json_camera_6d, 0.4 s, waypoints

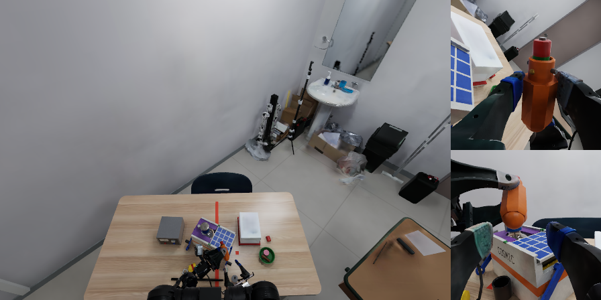R 27 536 927, -39 -87 31, 88 -26 40, 50. L -12 471 939, 76 -52 39, 34 -19 -92, 30. Camera 1222, 2 -70 -71
{"right": {"position": [0.027, 0.536, 0.927], "rotation": [0.265, -0.427, -0.865, 0.880, -0.259, 0.398], "gripper": 0.050}, "left": {"position": [-0.012, 0.471, 0.939], "rotation": [-0.551, -0.834, -0.029, 0.341, -0.194, -0.920], "gripper": 0.030}}

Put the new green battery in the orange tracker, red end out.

{"right": {"position": [0.027, 0.537, 0.928], "rotation": [0.263, -0.431, -0.863, 0.879, -0.263, 0.399], "gripper": 0.050}, "left": {"position": [-0.006, 0.477, 0.941], "rotation": [-0.568, -0.823, -0.005, 0.320, -0.215, -0.923], "gripper": 0.000}}
